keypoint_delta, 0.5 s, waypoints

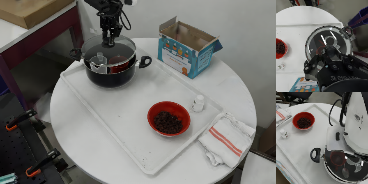R -120 510 803, -21 96 -17, -62 1 79, 45. Camera 711, 1 72 70, 100 -2 0

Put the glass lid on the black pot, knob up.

R498501499474500532523499468
